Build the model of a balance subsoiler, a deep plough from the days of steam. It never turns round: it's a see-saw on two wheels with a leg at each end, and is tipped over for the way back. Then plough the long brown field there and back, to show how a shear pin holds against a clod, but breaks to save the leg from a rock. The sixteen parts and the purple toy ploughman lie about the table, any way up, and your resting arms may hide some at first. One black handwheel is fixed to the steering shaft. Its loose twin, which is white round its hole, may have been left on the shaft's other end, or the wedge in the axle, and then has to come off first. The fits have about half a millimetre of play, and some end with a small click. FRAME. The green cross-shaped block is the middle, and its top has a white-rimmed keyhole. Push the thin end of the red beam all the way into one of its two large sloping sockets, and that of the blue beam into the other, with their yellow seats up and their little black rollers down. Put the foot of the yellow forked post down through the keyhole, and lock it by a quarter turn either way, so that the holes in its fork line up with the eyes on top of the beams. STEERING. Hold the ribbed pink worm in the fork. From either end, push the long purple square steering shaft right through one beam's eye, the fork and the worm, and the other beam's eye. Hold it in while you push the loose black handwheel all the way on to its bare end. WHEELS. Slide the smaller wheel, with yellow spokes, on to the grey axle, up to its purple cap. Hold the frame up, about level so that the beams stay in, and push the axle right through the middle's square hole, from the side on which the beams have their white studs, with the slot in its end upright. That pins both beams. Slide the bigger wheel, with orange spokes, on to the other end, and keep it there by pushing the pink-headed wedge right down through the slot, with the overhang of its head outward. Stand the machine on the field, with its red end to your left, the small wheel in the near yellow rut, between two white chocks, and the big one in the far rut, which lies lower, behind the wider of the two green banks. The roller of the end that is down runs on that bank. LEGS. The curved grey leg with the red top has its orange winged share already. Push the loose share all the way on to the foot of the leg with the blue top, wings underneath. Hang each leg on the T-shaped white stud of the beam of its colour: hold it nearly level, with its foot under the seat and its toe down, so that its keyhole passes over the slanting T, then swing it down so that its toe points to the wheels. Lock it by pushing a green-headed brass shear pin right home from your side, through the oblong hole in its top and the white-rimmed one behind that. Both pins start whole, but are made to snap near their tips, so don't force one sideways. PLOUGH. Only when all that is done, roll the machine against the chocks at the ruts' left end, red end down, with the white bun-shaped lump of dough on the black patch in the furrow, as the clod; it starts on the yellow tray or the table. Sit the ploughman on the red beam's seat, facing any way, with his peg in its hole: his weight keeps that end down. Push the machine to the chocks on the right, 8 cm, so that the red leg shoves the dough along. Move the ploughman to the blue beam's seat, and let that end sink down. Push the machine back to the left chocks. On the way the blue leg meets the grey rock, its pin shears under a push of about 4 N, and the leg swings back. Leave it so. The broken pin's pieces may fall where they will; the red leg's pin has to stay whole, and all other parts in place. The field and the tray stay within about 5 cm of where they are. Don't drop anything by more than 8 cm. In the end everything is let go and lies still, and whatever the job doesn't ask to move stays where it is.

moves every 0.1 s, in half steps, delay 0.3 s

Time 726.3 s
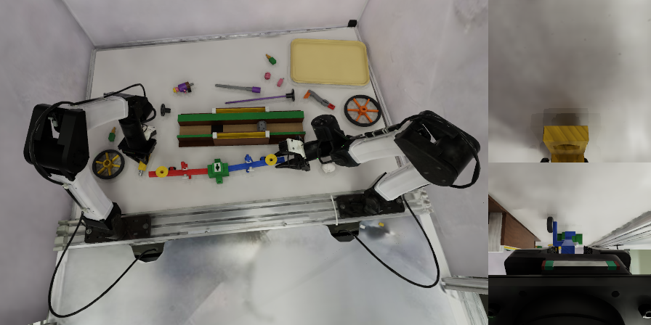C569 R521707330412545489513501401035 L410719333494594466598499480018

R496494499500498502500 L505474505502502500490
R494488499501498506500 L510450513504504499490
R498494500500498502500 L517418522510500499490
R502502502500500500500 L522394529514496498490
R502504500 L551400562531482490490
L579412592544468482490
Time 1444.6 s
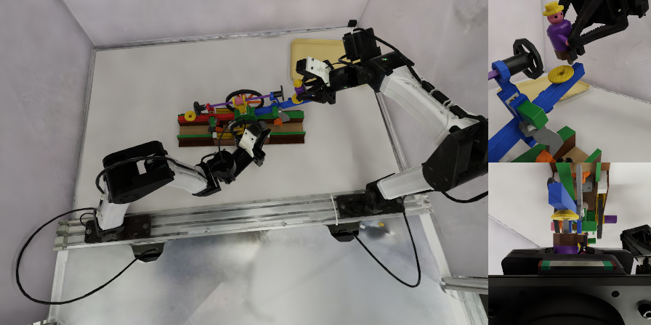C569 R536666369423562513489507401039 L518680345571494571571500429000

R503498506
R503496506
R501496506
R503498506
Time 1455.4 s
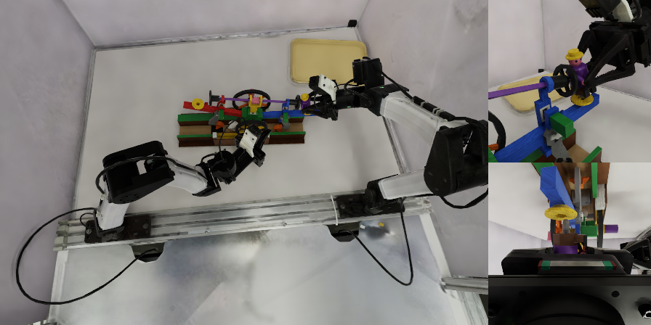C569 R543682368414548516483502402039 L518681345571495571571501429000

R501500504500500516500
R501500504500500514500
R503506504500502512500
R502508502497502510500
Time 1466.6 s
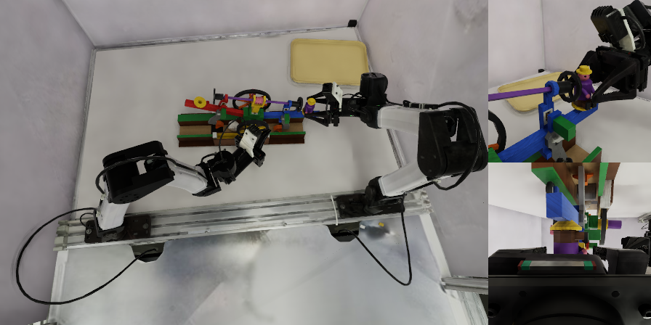C569 R546688369405527517483502401059 L518680345571495571571500429000

R501496504
R501496504
R500494502
R500496502
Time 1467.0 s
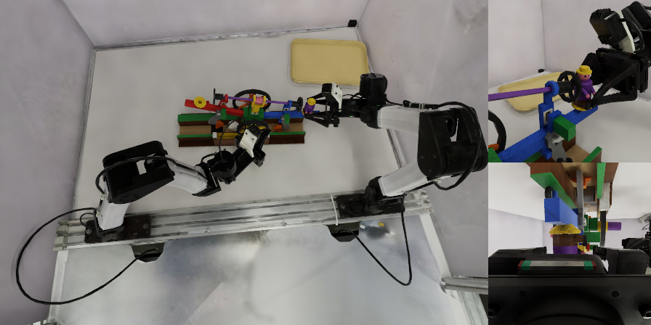C569 R546688369406528517482501402059 L518680345571495571571500429000

hold
R507484505504500501500
R513472508508500501500
R525480505504500501500
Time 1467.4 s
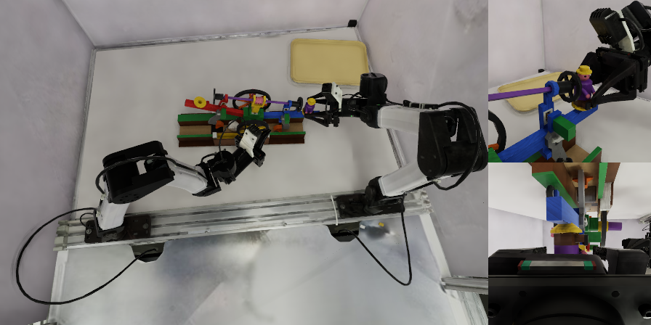C569 R546688369406528518482502402059 L518680345571495571571500429000

R534496497
R547520490494498497500
R557530490491500491500
R559538492487504482494
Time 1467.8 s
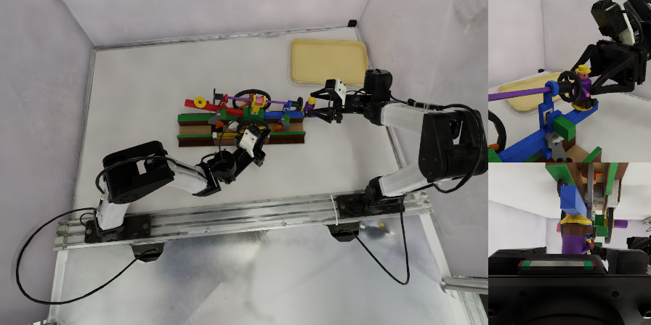C569 R549685372406528521480506402059 L518680345571495571571500429000

R557548486483504476494
R533546477481500482488
R527550478481502480488
R523552479481504480488
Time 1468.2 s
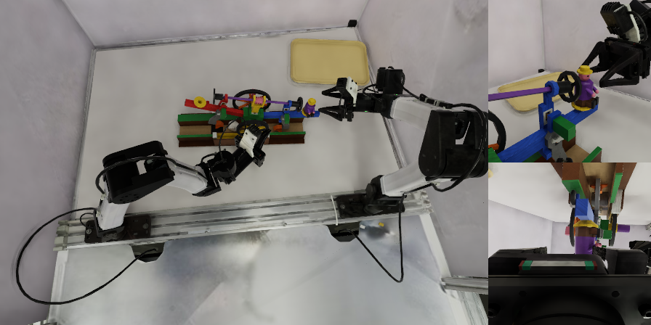C569 R560686374409534525476508403054 L518680345571495571571500429000

R520546485483504482488
R513542488484504486488
R504540487485502490488
R498538486485502492488
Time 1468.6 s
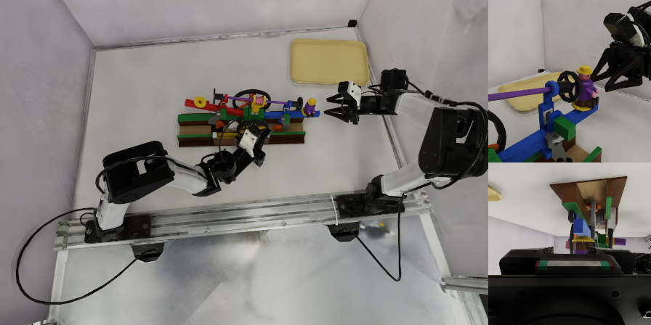C569 R563691372413542524476506403040 L518680345571495571571500429000

R498538484485502494488
R496540482483502496488
R493536481484500498489
R491538481486500500491
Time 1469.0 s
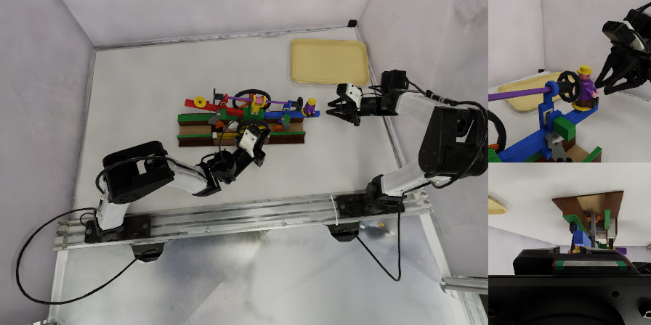C569 R565694372416548525474505404020 L518680345571495571571500429000

R491540481488500504493
R491536481488500504495
R491532481488500504500
R490524483488500504500
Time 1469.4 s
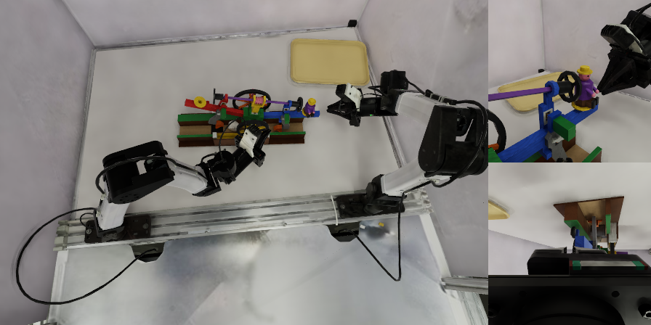C569 R566696372417550525474505404004 L518680345571495571571500429000

R490522483488500504500
R491524481486500504500
R491524481486500504500
R491520481488500504500
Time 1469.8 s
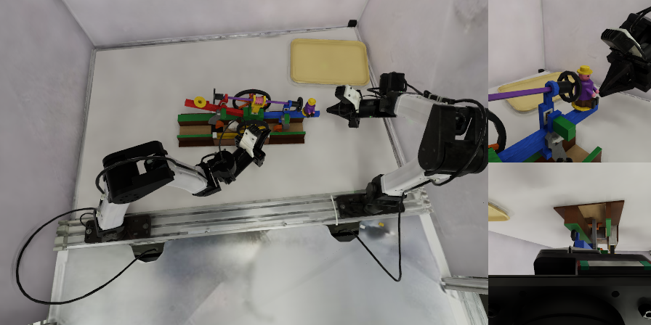C569 R566697372417550526474506404000 L518680345571495571571500429000

R492512487492500503500
R493502495
R496498501
R498496502
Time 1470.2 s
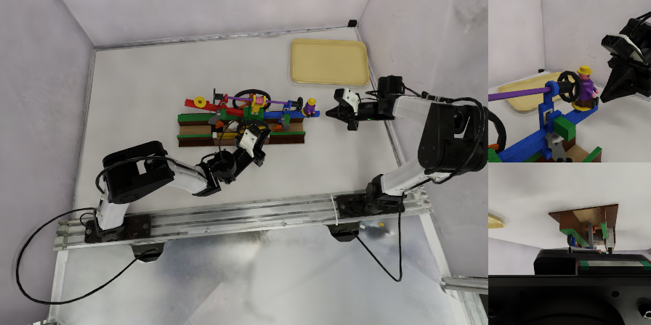C569 R565700370417550524473501404000 L518680345571495571571500429000

hold
hold
hold
R492492501
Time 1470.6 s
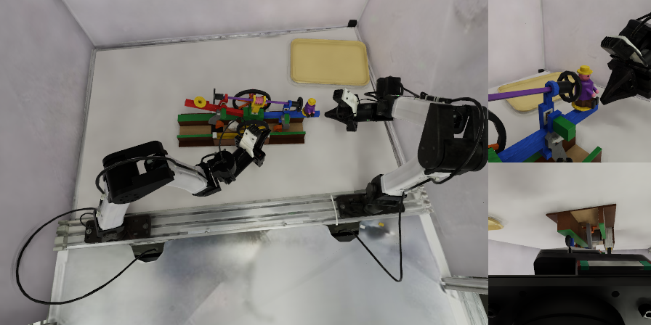C569 R565700370417550524473500404000 L518680345571495571571500429000

R486488502504500499500
R482488502
R482488502
R484490504506502499500
R487494506504504497500
R489496506504504497500
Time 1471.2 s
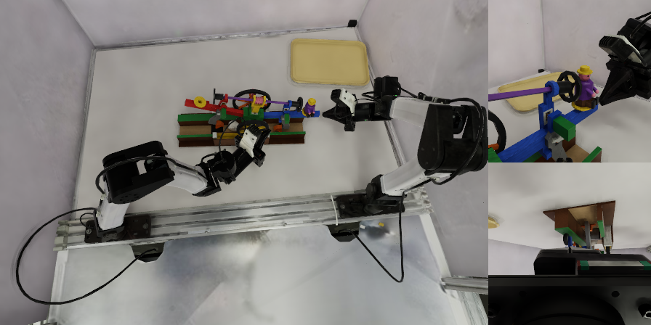C569 R562699369416550522474500403000 L518680345571495571571500429000

R489496506504504497500
R487496506506504497500
R485494506505504495500
R483494506505504495500
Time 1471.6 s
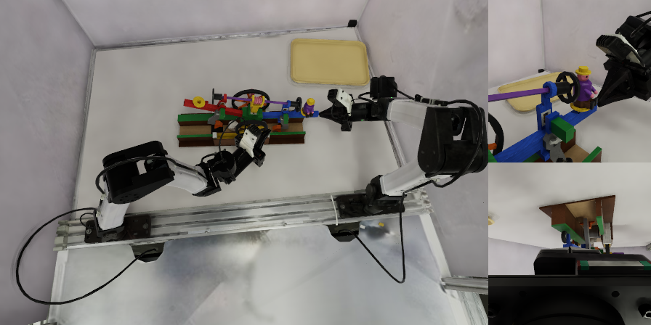C569 R560699369416549522474499403000 L518680345571495571571500429000

R483494508505504495500
R485494508506504497500
R485496510506506497500
R487496510504506497500
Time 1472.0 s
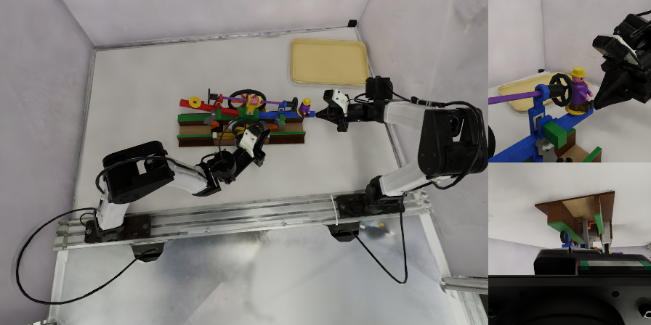C569 R556699369416549522475499403000 L518680345571495571571500429000

R487498510503506496500
R489496512505504495500
R489496510505504495500
R489500510505504495500
